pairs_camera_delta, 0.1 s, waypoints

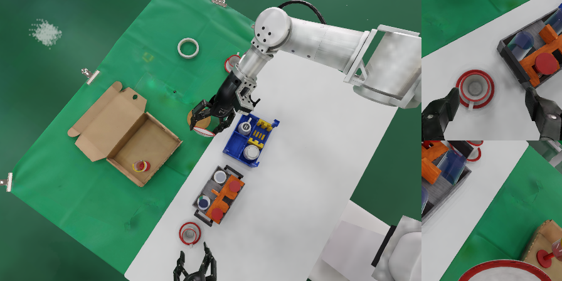R -28 -34 732, -50 62 61, -84 -20 -50, 85. L -54 356 692, -11 -42 90, 92 -39 -7, 75. Camera 886, 0 -15 -99

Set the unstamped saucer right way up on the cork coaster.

R: position x=-5 y=-11 z=+27 rotation rx=+13.5 ry=-5.7 rz=-9.8 grip=-14 | L: position x=-16 y=+33 z=+15 rotation rx=-5.6 ry=-4.3 rz=+9.3 grip=+2
